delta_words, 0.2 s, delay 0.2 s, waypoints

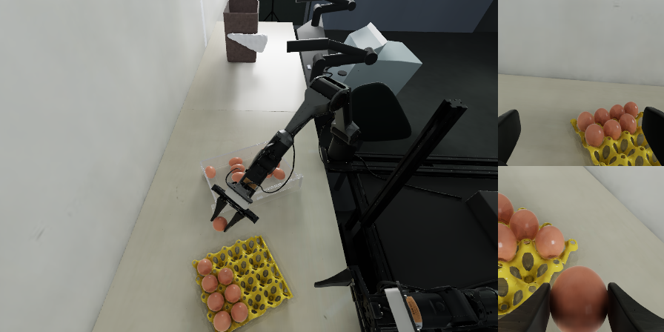R -81 620 332, -59 53 -61, -79 -22 58, 42. L 149 512 83, -99 12 -3, -4 -5 100, 98. Camera 736, 0 75 67, 100 0 0

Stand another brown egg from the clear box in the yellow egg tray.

R right 3 down 15 near 56 tipnear 15 ccw 12 close 10 L right 0 tipaway 0
